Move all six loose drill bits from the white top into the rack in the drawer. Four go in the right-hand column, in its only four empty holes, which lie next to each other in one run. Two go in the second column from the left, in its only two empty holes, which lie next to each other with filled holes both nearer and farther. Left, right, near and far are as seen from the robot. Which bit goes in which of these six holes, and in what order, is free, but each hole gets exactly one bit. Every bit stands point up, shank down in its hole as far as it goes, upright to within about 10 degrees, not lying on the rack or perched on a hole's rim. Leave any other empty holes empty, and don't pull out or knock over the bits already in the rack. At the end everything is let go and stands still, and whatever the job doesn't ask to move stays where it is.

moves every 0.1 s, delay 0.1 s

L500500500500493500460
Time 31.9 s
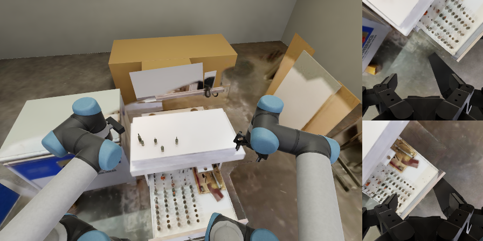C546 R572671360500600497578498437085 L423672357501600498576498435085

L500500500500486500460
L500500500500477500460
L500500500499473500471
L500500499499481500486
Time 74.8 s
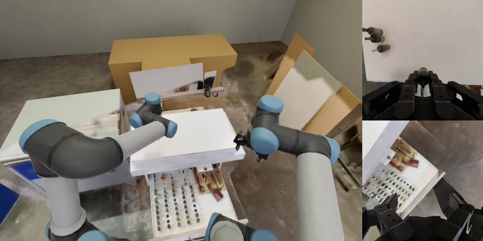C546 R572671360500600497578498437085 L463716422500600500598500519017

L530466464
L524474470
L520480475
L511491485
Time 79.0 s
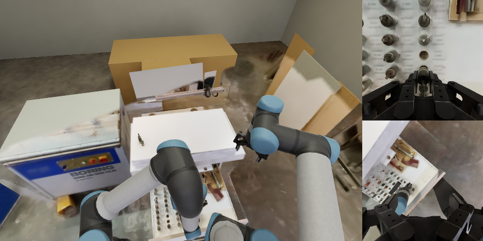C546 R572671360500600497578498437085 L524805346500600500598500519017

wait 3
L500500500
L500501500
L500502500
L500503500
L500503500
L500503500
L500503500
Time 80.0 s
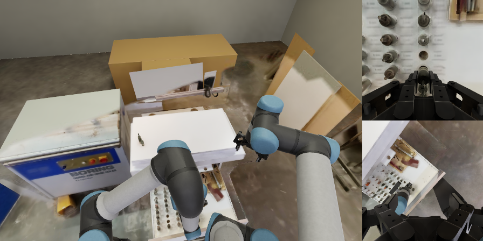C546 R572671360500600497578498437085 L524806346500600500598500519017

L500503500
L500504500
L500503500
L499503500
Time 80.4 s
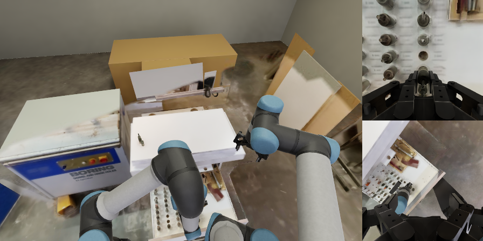C546 R572671360500600497578498437085 L524807346500600500598500519017

L499503500
L499504500
L500504500
L500503500
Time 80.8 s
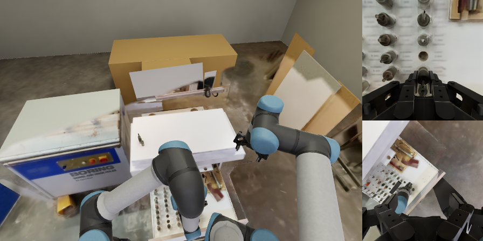C546 R572671360500600497578498437085 L524807346500600500598500519017

L500503500
L499504500
L499504500
L499504500
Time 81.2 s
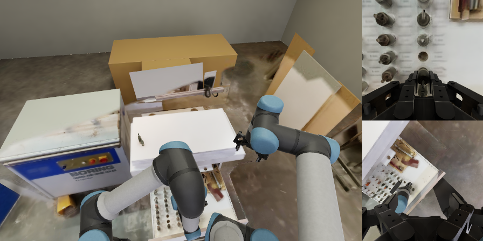C546 R572671360500600497578498437085 L524808346500600500598500519017

L500503500
L500503500
L500503500
L499504500
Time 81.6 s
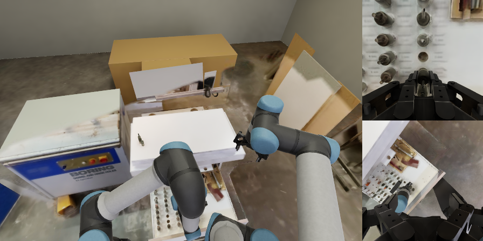C546 R572671360500600497578498437085 L524809346500600500598500519017

L499504500
L499504500
L500503500
L500502500
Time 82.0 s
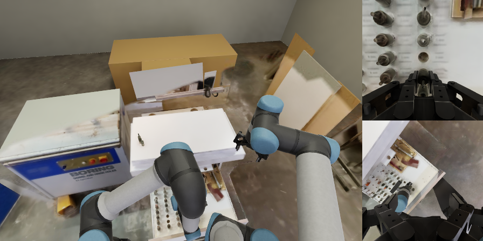C546 R572671360500600497578498437085 L524810346500600500598500519017

hold
hold
hold
L499501500500500500514
L500500500500500500513
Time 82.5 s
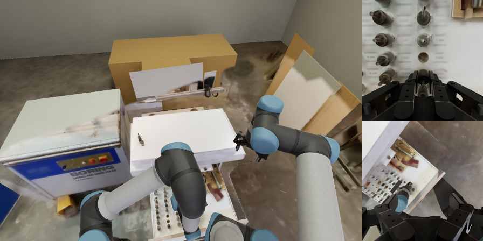C546 R572671360500600497578498437085 L524810346500600500598500519017

L500500500500500500513
L500500500500500500507
hold
hold
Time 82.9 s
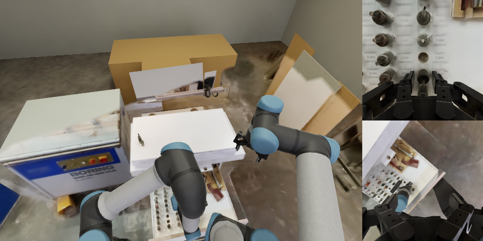C546 R572671360500600497578498437085 L524811346500600500598500519030

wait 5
L499491500
L499483500
L500467500
L501457500
L493448507
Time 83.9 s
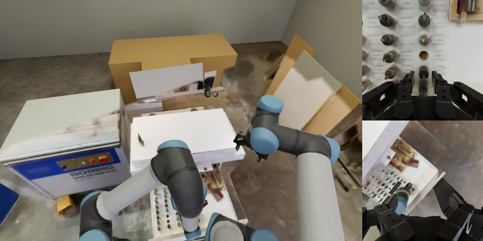C546 R572671360500600497578498437085 L524803346500600500598500519030

L484447514
L471451525500498500510
L465456530500495500510
L460460535500493500510
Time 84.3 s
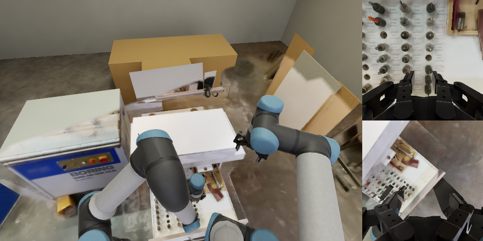C546 R572671360500600497578498437085 L517785352500600500598501520035

L459461535500492500500
L458461535500492500500
L458461535500492500500
L458461535500493499500
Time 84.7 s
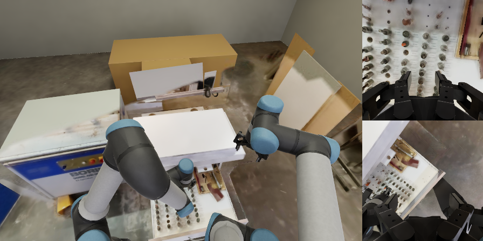C546 R572671360500600497578498437085 L503771364499600500595501530040

L458462536500493499500
L459462536500493500500
L459462536501492500500
L459462536501492500500
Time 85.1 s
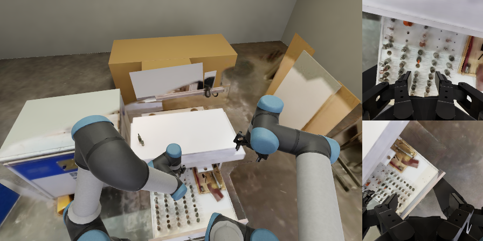C546 R572671360500600497578498437085 L488758377500600499592501539040

L458462537501492499500
L458462537500493500500
L458462537500493500500
L459461537500493500500
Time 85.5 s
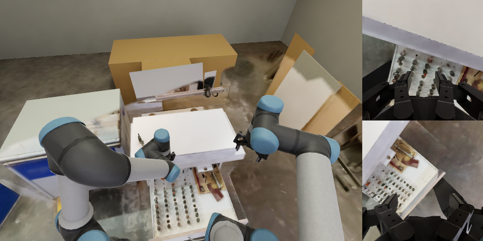C546 R572671360500600497578498437085 L473745390500600499588501547040

L459461537501492500500
L459461537501492500500
L458462537501492500500
L460464536501493499500
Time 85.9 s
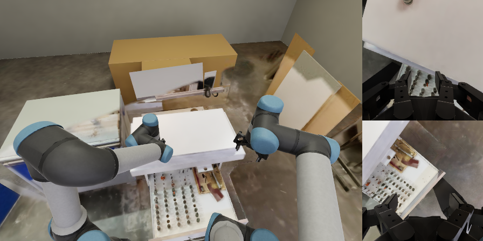C546 R572671360500600497578498437085 L458732404499600499583501556040

L462466533501493499500
L469471527500493500500
L475476522500492500500
L487486512500495500500
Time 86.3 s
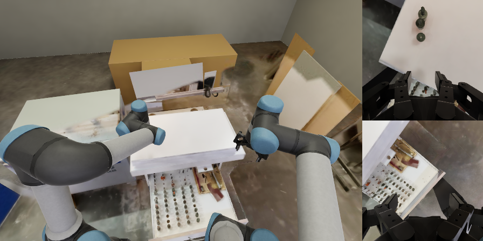C546 R572671360500600497578498437085 L447722414500600500578500562040

L494494505
hold
hold
L492519512
L475557530
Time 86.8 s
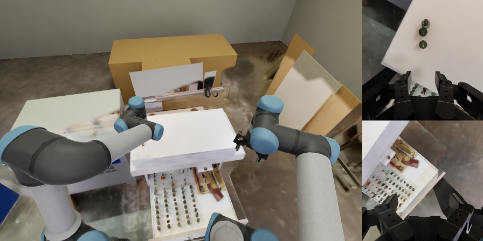C546 R572671360500600497578498437085 L443719417500600500576500565040

L468574535
L477550521
L493515506
hold
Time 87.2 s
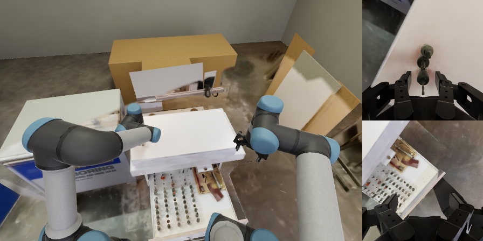C546 R572671360500600497578498437085 L435739427500600499576500565040

hold
hold
L500499501500500500460
L500499501500500500460
L499499500500500500460
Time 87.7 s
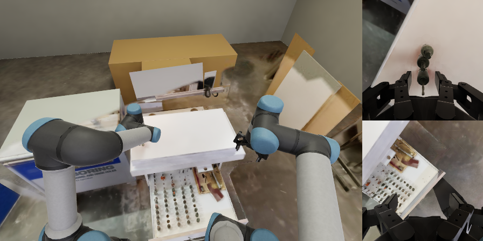C546 R572671360500600497578498437085 L435739427500600499576500565032

L499500500500500500475
L499500500500500500483
L500500500500500500483
L500500500500500500483
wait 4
L500492500
L500485500
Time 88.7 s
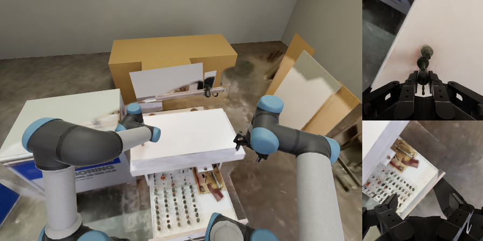C546 R572671360500600497578498437085 L435738427500600499576500565017

L502471496
L504463493
L510455482
L514454474
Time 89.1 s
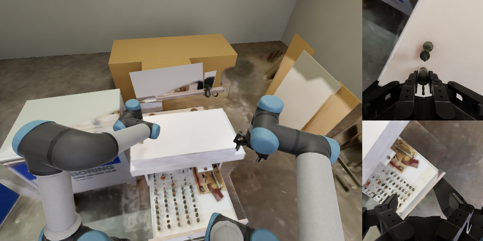C546 R572671360500600497578498437085 L436728425500600499576501565017

L519455465
L520458462
L522461458
L522463457
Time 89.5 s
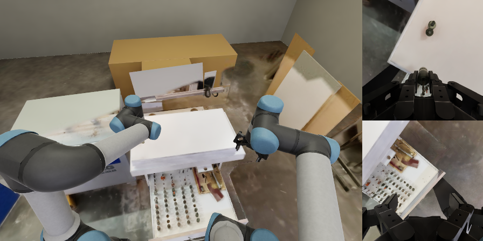C546 R572671360500600497578498437085 L441712413500600500576500566017

L521467458
L520470460
L516476467
L514481473
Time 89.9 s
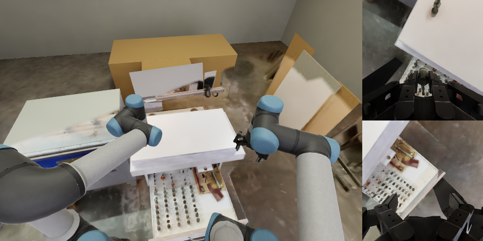C546 R572671360500600497578498437085 L448700398500600500576500566017

L508491485
L504497493
L501501498
L501501498
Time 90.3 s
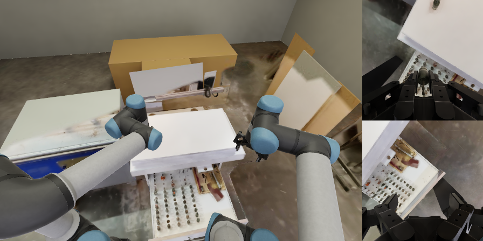C546 R572671360500600497578498437085 L451696393500600500576500565017

L501502498
L500502498
L500501499
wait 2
L506504501
L520517504500503500490
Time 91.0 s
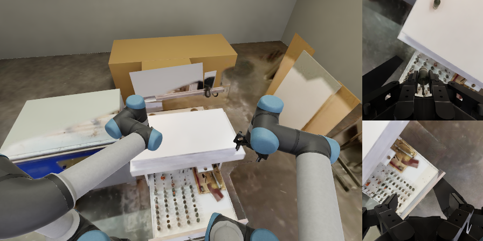C546 R572671360500600497578498437085 L451697393500600500576500565017

L541536507500506500490
L562557506500510500490
L578574501500512500490
L588587490500514500490
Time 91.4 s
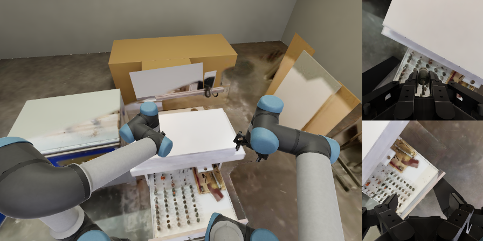C546 R572671360500600497578498437085 L467711395500600500581500559017

L591596477500515501490
L589601463500516501490
L581603451500516501490
L570599442500516500490
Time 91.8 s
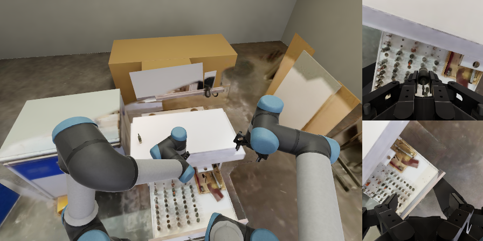C546 R572671360500600497578498437085 L500745385500600500591500542017

L555592437500515500490
L541580438500513500490
L528567445499511501490
L517550457499508501490
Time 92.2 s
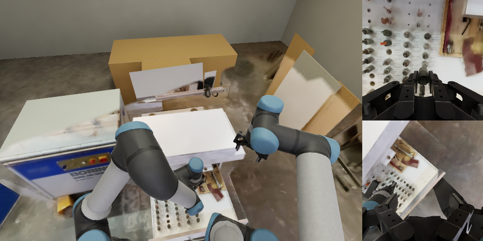C546 R572671360500600497578498437085 L519777363500600500597499525017

L508531473500505501490
L503514487
L500505496
L499502500
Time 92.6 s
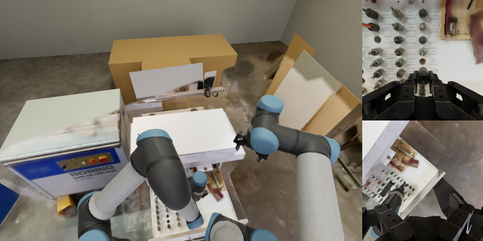C546 R572671360500600497578498437085 L523787353500600500598500519017

L499502500
hold
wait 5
L501518501
L501551501
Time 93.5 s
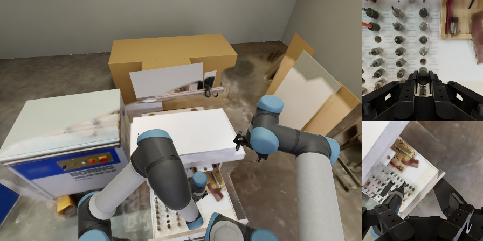C546 R572671360500600497578498437085 L523788353500600500598500519017

L499565500
L499542499
L499512500
hold
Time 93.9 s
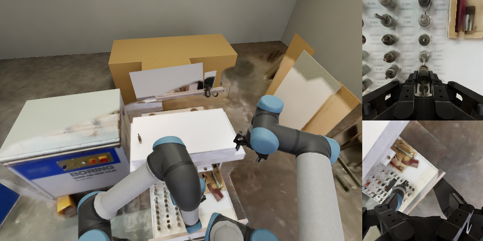C546 R572671360500600497578498437085 L522805353499600500598501519017

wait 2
L501500501
L501501501
L501502501
L500503500
L500503500
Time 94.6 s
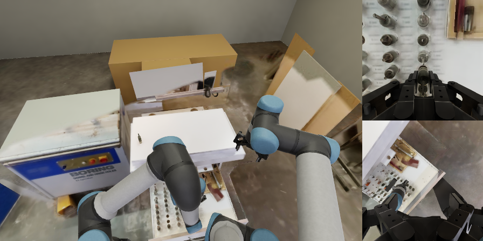C546 R572671360500600497578498437085 L523805353500600500598500519017

L499503500
L500503500
L500504500
L500504500
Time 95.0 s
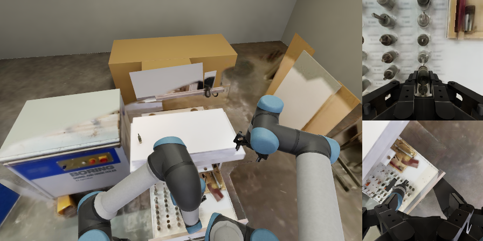C546 R572671360500600497578498437085 L523806353500600500598500519017

L499503500
L499503500
L500504500
L499504500
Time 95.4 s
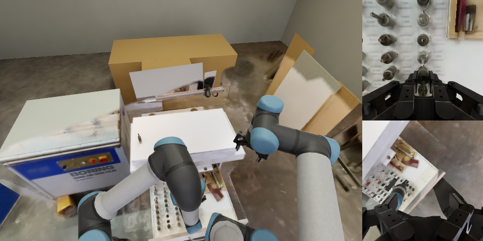C546 R572671360500600497578498437085 L523807353500600500598500519017

L500504500
L499503500
L499504500
L499504500
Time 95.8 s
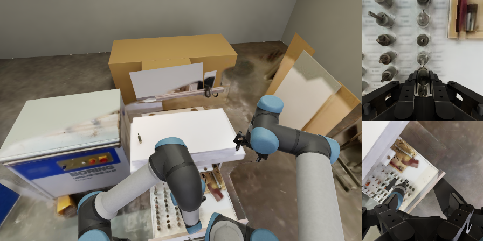C546 R572671360500600497578498437085 L523808353500600500598500519017

L499504500
L499504500
L499504500
L499504500
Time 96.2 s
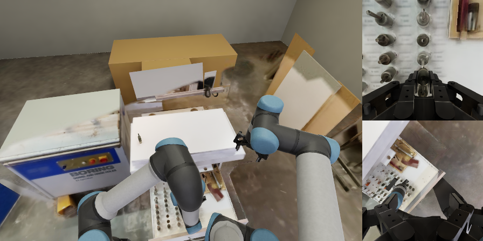C546 R572671360500600497578498437085 L523809353500600500598500519017

L500503500
L500503500
L500504500
L499504500
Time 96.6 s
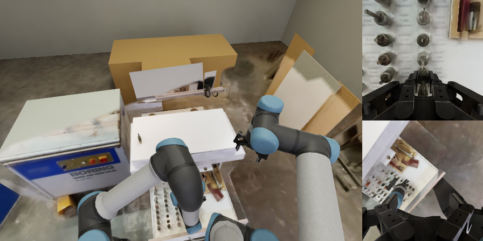C546 R572671360500600497578498437085 L523809353500600500598500519017

L500504500
L500502500
hold
hold
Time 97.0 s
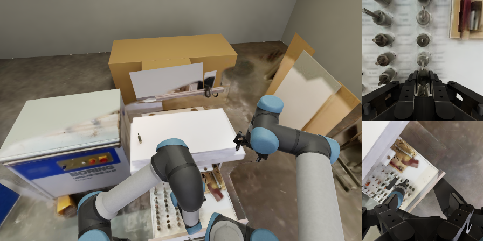C546 R572671360500600497578498437085 L523810353500600500598500519017

hold
L500501500500500500514
L500501500500500500513
L500501500500500500513
L500500500500500500507
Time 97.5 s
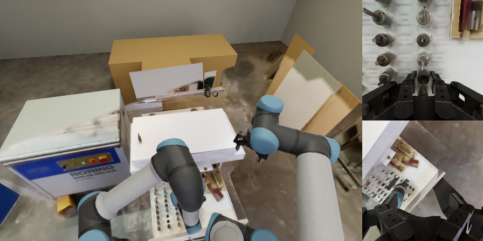C546 R572671360500600497578498437085 L523811353500600500598500519027

hold
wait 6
L500491500
L500483500
L500468500
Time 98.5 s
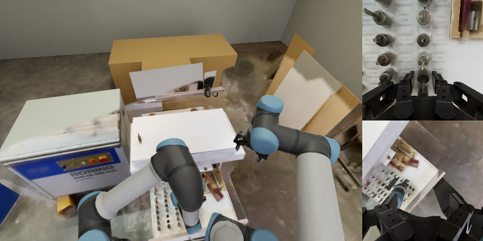C546 R572671360500600497578498437085 L523810353500600500598500519030

L500459500
L493448505
L486444511
L474446519500499500510
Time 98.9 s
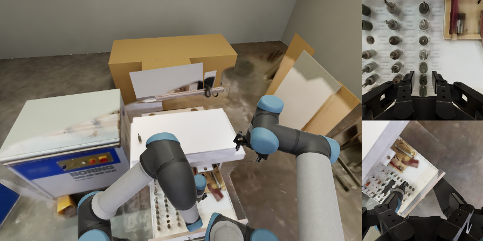C546 R572671360500600497578498437085 L521794354499600500598500519030

L468450523500498500510
L462455527500497500510
L461457528
L459459529500498499500
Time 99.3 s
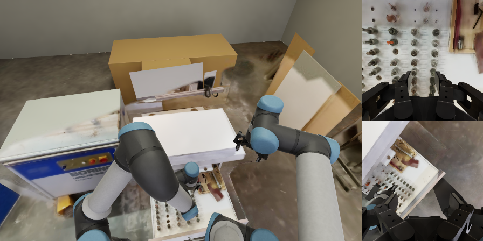C546 R572671360500600497578498437085 L510777363499600500598500521040

L459459529500497500500
L458460529500497500500
L458460529500497500500
L458461530
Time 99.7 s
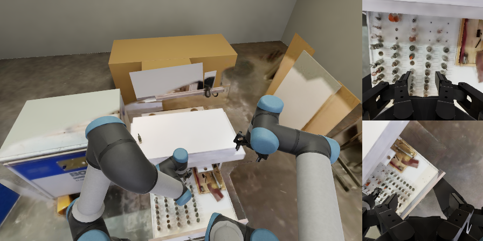C546 R572671360500600497578498437085 L496762374499600500597500524040

L458461530500497500500
L459462531
L459462531500497500500
L459462531500497499500
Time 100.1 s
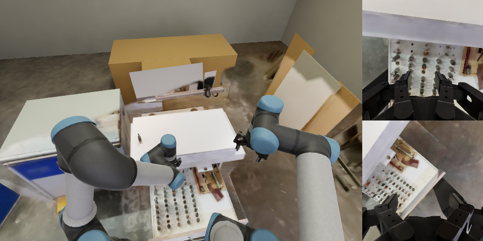C546 R572671360500600497578498437085 L481749385499600500596501527040

L458462531500497499500
L458462532500497499500
L458462532
L458462531500497500500
